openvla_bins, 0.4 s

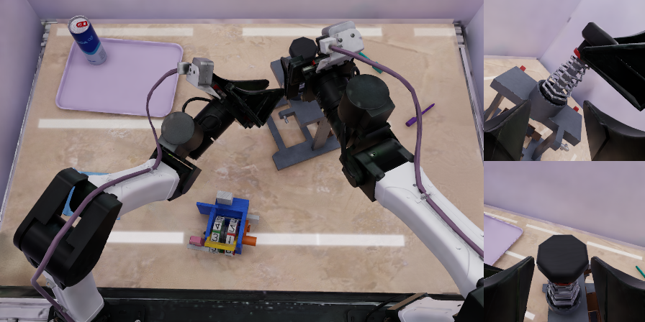R 108 -187 725, -35 -86 38, 93 -34 11, 63. L 50 -140 778, 69 -73 2, 43 39 -81, 57. Camera 907, -2 -37 -93

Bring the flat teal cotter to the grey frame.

130 138 131 123 131 127 191 128 128 128 128 128 128 170
